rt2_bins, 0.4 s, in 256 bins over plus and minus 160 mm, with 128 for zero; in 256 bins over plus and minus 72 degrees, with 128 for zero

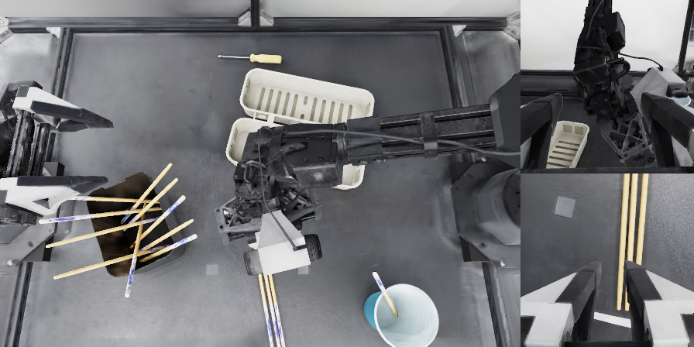R -65 -26 93, -40 -11 -91, -26 97 0, 16. L 7 168 334, 2 -100 4, -100 -2 2, 57. Camera -123 -4 691, 28 0 -96, 0 -100 0

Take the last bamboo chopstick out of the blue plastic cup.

0 79 68 193 133 90 150 178 128 128 128 128 128 128 0
